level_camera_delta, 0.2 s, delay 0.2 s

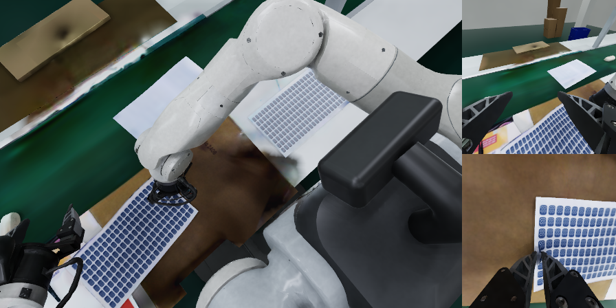R -166 728 143, -10 99 -13, -61 -17 -77, 9. L -353 508 43, -26 57 78, 95 0 31, 82. Camera 752, 1 94 33, 100 -1 0

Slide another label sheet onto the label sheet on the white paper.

R558465542502504499491
